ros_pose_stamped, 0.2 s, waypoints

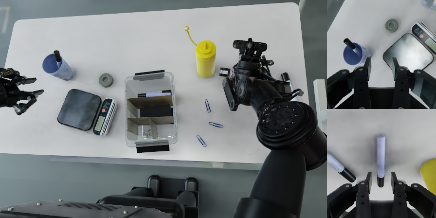R 496 -304 43, 40 -6 -92, 15 99 0, 38. L 375 310 237, 47 -22 -86, -78 -55 -29, 38. Camera 161 -193 851, 24 17 -95, 7 -98 -16
right_pose: {position: {x: 0.4956, y: -0.3044, z: 0.0433}, orientation: {x: 0.072, y: 0.976, z: -0.017, w: 0.205}}
right_gripper: {position: 0.0381}
left_pose: {position: {x: 0.3754, y: 0.3095, z: 0.2371}, orientation: {x: -0.839, y: 0.472, z: -0.268, w: 0.019}}
left_gripper: {position: 0.0382}

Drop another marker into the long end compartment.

right_pose: {position: {x: 0.4956, y: -0.3048, z: 0.0304}, orientation: {x: 0.071, y: 0.976, z: -0.017, w: 0.205}}
left_pose: {position: {x: 0.3761, y: 0.3089, z: 0.2373}, orientation: {x: -0.839, y: 0.473, z: -0.268, w: 0.013}}
left_gripper: {position: 0.0389}
